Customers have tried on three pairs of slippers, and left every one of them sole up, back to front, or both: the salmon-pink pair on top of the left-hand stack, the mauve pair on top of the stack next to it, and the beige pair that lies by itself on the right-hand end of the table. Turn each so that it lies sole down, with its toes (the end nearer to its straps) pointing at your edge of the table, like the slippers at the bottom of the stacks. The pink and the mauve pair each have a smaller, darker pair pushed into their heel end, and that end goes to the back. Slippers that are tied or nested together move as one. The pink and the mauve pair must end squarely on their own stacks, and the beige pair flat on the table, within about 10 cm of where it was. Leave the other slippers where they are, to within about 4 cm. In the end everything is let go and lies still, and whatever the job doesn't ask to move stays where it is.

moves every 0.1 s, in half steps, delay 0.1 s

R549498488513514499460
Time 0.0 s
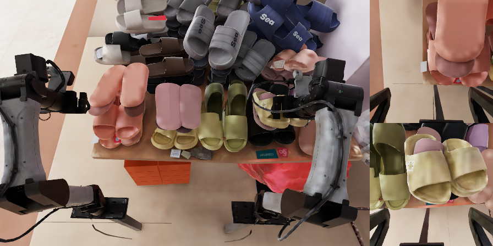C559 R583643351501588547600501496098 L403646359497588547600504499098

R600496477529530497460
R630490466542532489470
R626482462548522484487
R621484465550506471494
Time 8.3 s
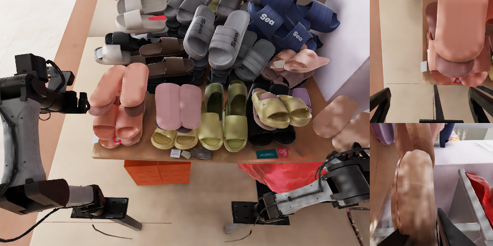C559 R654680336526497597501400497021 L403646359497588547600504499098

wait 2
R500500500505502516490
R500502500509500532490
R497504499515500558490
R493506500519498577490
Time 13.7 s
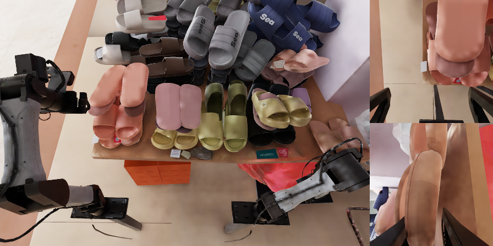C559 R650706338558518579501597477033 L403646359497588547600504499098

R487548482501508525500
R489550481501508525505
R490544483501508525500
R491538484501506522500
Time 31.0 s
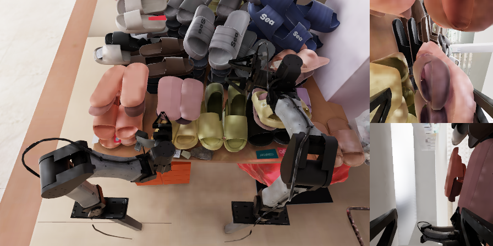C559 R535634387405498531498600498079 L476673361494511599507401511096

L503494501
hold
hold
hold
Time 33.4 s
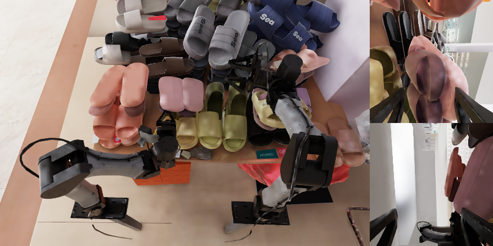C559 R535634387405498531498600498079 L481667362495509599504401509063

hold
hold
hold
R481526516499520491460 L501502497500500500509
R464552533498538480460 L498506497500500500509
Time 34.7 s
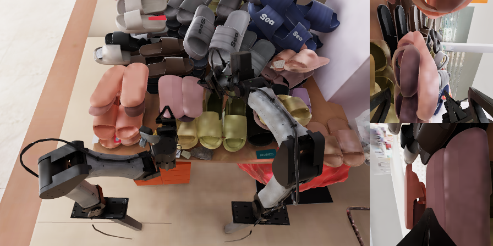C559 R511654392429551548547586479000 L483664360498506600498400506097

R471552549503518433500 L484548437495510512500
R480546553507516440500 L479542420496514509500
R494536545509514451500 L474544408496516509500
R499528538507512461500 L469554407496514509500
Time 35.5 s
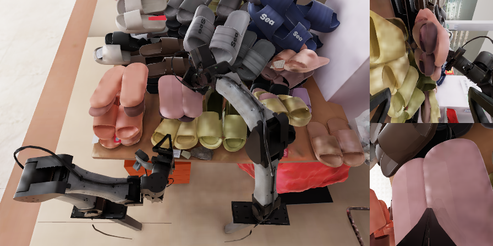C559 R502665399462577551578557472000 L483671334522508597503400507098

R501502506 L467550487500494507500
R501502506 L470544497501492509500
R502504503 L471540503501492509500
R500506500 L474542503500494512500
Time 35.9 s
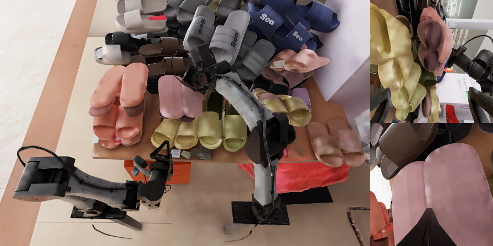C559 R503665400464577552578556472000 L482673331523507597500400507098

R500506500 L475542505499494514500
R499504498 L477542504499494514500
L481532504500496512500
L488520503501496506500
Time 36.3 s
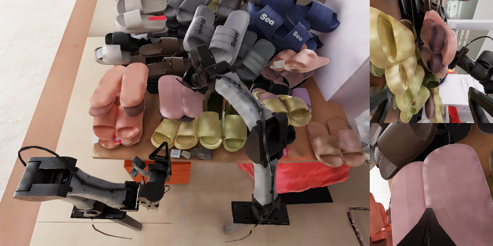C559 R503665400464577552579555472000 L480676331522508597503400508098

L492510502
L497504502
hold
hold
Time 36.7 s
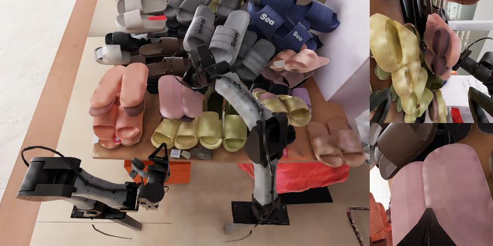C559 R502665400464577552579555472000 L479678331520508598504400508098

hold
R500508500
R500514500
R500516500
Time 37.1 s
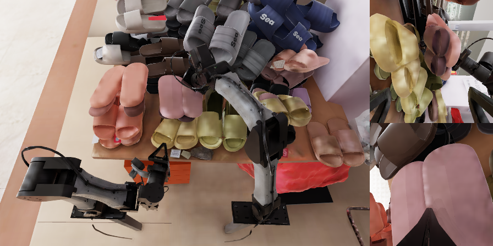C559 R502665400464577552579555472000 L479678331520508598504400507098

R501522497
R501524497
R502520496
R501516497
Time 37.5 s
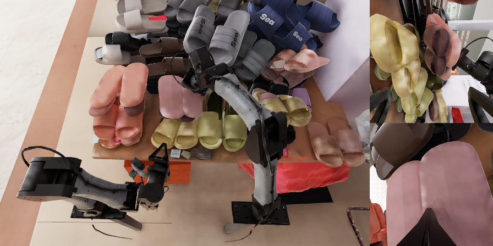C559 R502668401465578552579555472000 L479678331520508598505400507098

R501516497
R502514496
R502514496
R503518494
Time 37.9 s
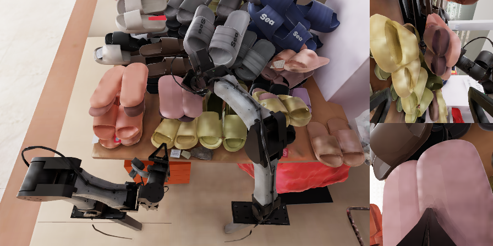C559 R502670401464578552579555472000 L479678331520508598505400507098

R505520493
R504524491
R504528491
R500500500500500500500
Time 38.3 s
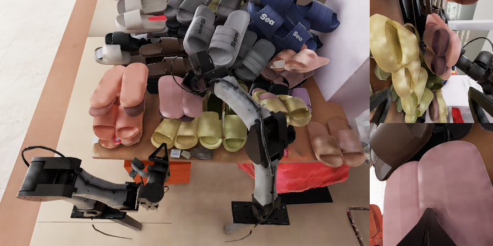C559 R502671402464576554578556473000 L479678331520508598505400507098

hold
hold
hold
hold
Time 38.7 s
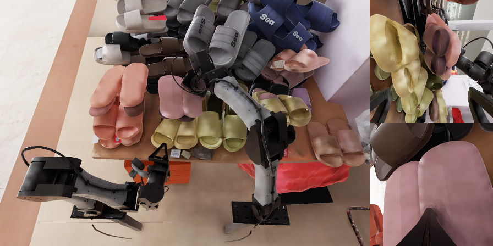C559 R502670401464576554578556473000 L479678331520508598505400507098

hold
R498504501
R498504501
R498506501
R498504501
R498516492
R496518481
R493522465
R494524446
R491524433493500500500
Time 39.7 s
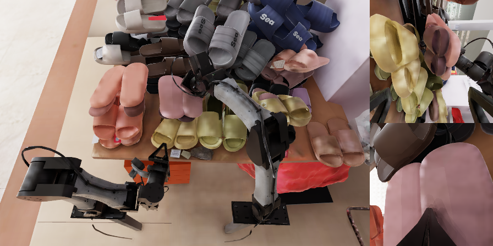C559 R501670401464574557578557475000 L479678331520508598505400507098

R490528423490498499500
R487530422489498502500
R488532424489498502500
R492532438487498501500
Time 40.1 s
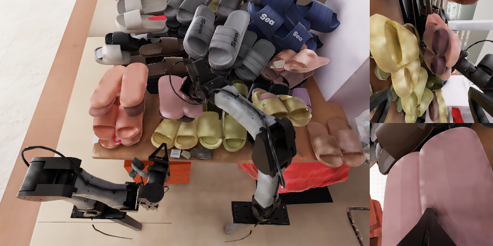C559 R500670395465573559578557476000 L479678331520508598505400507098

R492534442487498501500
R492534447487498501500
R492536442487498501500
R494538446486498499500
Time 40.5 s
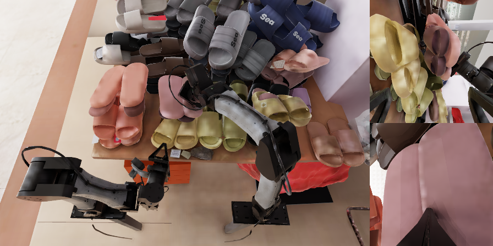C559 R499670390465572559578558476000 L479678331520508598505400507098

R495540452486498499500
R493542453486496499500
R494542450486496499500
R492542447486496499500
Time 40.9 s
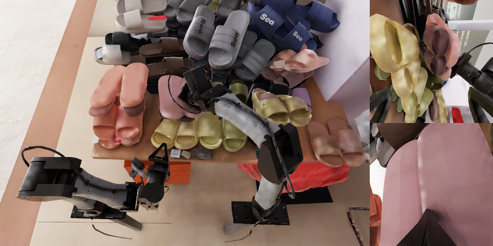C559 R499670387465572560578558476000 L479678331520508598505400507098

R493546448484494500500
R494546455484494500500
R495546459484494500500
R495546459483494498500
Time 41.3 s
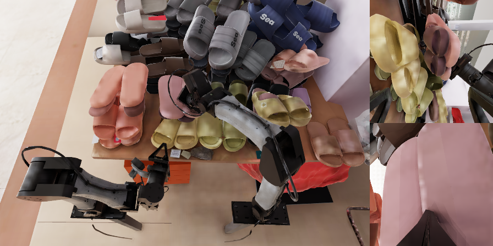C559 R498670386465571561577558476000 L479678331520508598505400507098

R496546461483494498500
R500500500500500500500
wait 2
R500504496
R500506496
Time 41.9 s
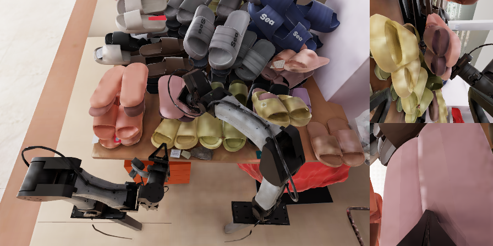C559 R498670386465571561577559476000 L479678331520508598505400507098

R500506496
R500506496
R500504496
R500506496
R500504496
R501504497
R501506497
R501504497
R501504497
R501504497
R501504497
R501504497
R501504497
R501504497
R501504497
R501504497
R501504497
R501504497
R501504497
R495484512503492494500
R490462527509482488500
R480454558520466479500
R472452583532452472500
R474456598541444467500
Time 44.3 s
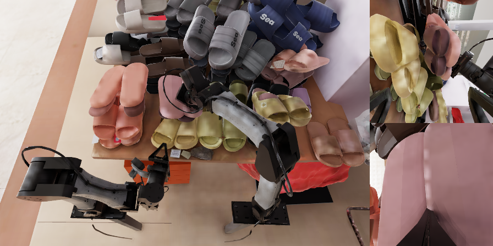C559 R496670388464574557584552486000 L479678331520508598505400507098

R482458605544440465500
R484460609547438461500 L503496512498500501500
R483460610547436461500 L505494525496498500500
R482468605544444465500 L509480543493496500500
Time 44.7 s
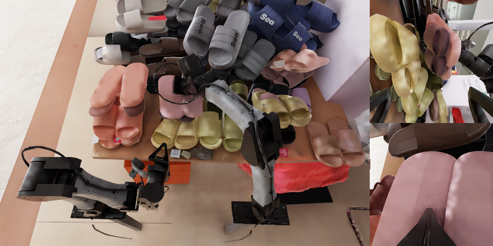C559 R491669402460573556591535520000 L479679332520509598507401508098

R485476601541450471500 L519458556491496492500
R491486584533466481500 L529436566490496483500
R497496571525480488500 L531432570490496483500
R504504551517490493500 L529448566489498485500
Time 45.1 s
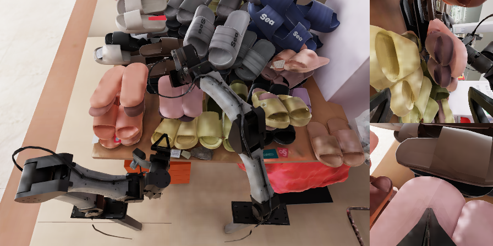C559 R486669414455570555586518547000 L479677341514515598512402513098

R510510538511498496500 L527458563491500484500
R514514536509502499500 L525468550492500486500
R516522539506504499500 L524476541494500490500
R518528538 L521482527496502493500
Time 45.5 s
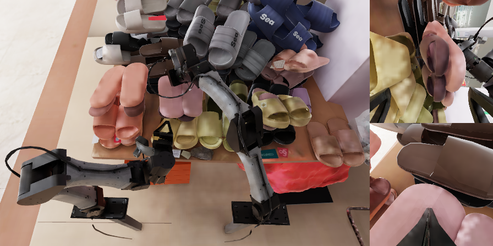C559 R485670417453568556584515552000 L481673350512519597508402518098

R520530542502506499500 L516482516499502494500
R519530545502506499500 L512480509
R519532545502506499500 L510480510
R519528540501506497500 L509480508
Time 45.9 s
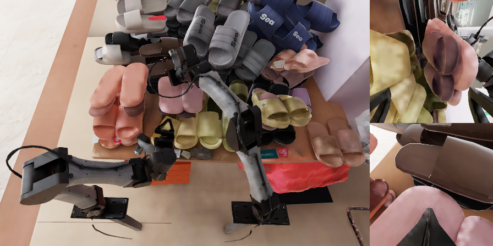C559 R484671418453568556584515553000 L482674352513521597508402520098

R520524535501508497500 L509478508
R521522532501508497500 L507484508
R523520528501508497500 L503490505
R523520528501508497500 L501496502
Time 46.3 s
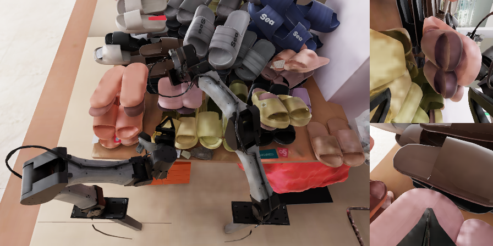C559 R484672420452567556584515553000 L483671353513520597505402520098

R523520528501508497500
R520520526501506497500
R515516517501506497500
R509510508
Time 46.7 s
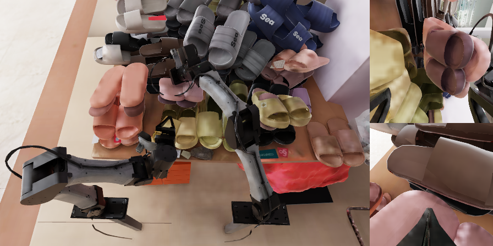C559 R486674422453567557584515552000 L483671353513520597505402520098

R506504503
R505504501
R505504501
R504504500
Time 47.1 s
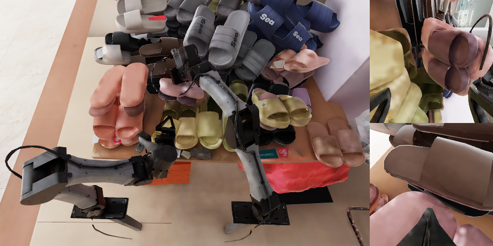C559 R486674423453567558585515551000 L484671353513520597505402520098

R504504500
R504504500 L506480510493500504500
R504504500 L513460522486500508500
R504502500 L523436535484502500500
R503502498 L529424541483502494500
L524452546486500492500
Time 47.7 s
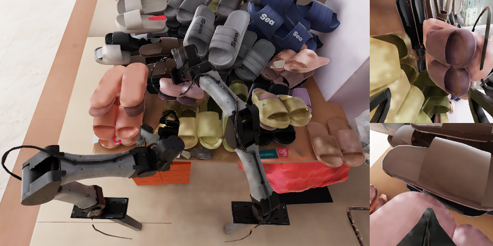C559 R486674423454567558585514551000 L485668356509528595516405527098

R502504499 L520484551488498491500
L513522550487496498500
L508530549488494500500
L507522544494494497500
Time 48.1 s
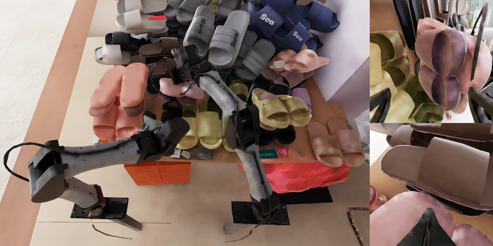C559 R487674423455567559585514550000 L488663366507536593514407535098

L505516541495492496500
L505514536497494495500
L503510533500494496500
L500508521
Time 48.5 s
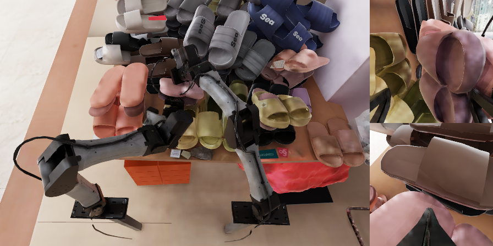C559 R487674423455567559585514550000 L488666372503539592513408538098

L503500512
L503498505
L503498505
L503498505
L503498505
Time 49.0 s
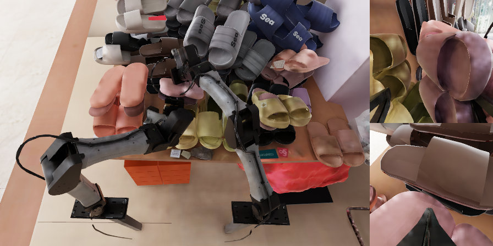C559 R487674423455567559585514550000 L488667374503539592512408538098

hold
hold
hold
hold
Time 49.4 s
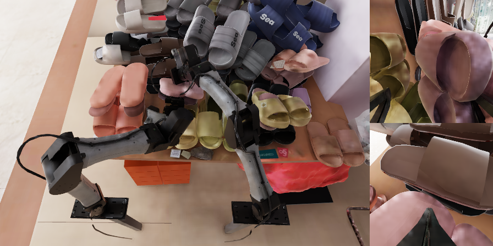C559 R487674423455567559586514550000 L489667374503538592511408538098

hold
L500500500499500498460
L500500500499500498460
L499504498498502501460
L498506497498502501460
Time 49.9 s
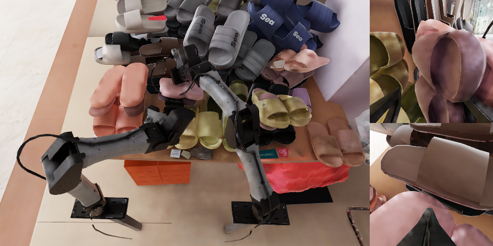C559 R487674423455567559585514550000 L489666375503538593510408537072

L498506497498502501460
L498506497498502501460
L499506498
L498506497
L496506498
L496504498
L496504498
L496504498
L496504498
L497504499
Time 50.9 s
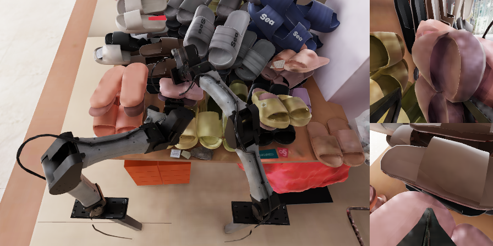C559 R487674423455567559585514550000 L489666375503538592510408537071

L499504498
L499504498
L499504498
L499504498
L499504498
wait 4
R508470486503500505500
R517440474505502509500
R544396456506508522540 L499500498
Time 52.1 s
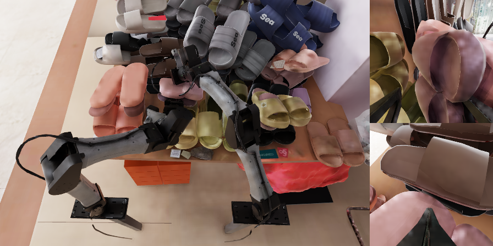C559 R487674423455566559586514550000 L489666375504538592510408538071

R565354441507512535540 L500498496
R585324435506514554540 L501484490503500501490
R585294432509512571540 L501468486
R603278438507512588531 L498446480509502499490
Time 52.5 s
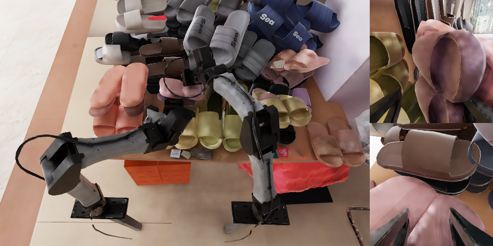C559 R502669415455566560588525539059 L488666375504538592510408538071

R615282435503512597511 L499422475512506497490
R619304433493502604500 L499386475520518495490
R617326430487494605500 L499352475527532491490
R606340420481482606500 L496328489530550485490
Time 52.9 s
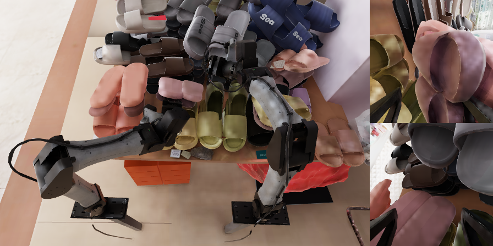C559 R527649411441545566574563523080 L487662372507538592516408537071

R594348404477472604500 L495310503534562475490
R549360397474460598500 L497314511530576469490
R510374397472452591500 L505328509529584467490
R480394405468450576500 L506350506526592469490
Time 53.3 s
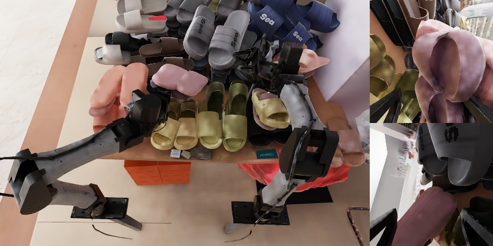C559 R549640406424519562533594512080 L481648375532533589520406528071

R472410412461450564500 L511362503524596470490
R478422430473462541500 L516362495525602467490
R483438443479474524500 L522352487528608465490
R485450458492482509500 L524348490531612466490
